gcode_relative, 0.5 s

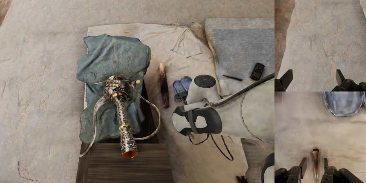R 346 -431 20, -19 -7 -98, 31 -95 1, 38. L 345 540 388, 45 1 -89, 2 -100 -1, 88. Camera 165 -211 872, 39 4 -92, 1 -100 -4

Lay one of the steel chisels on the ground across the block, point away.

T1 G91 G1 X-0.1 Y-0.2 Z1.7 A0.0 B0.0 C0.0 S38.1
